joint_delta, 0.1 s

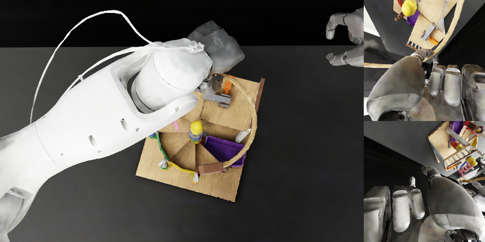R joints 101 -51 -16 70 -81 13 7, 583 -268 250, 1 26 -97, -100 6 0, 33, tips -51 -73 197, -47 -114 197, -26 -77 96, -8 -80 90, 10 -86 79. L joints 92 -26 7 86 -99 37 -13, 505 -41 284, 0 -8 -100, 91 -42 3, 6, tips -42 88 188, -41 100 188, -25 79 99, -6 81 93, 14 87 84. Camera 260 33 1030, 20 0 -98, 2 -100 0

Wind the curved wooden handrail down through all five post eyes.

R500500500500500500500502t500500500i500500500r500500500l500500500 L491496507507510497473494t500499500i500500500m500500500
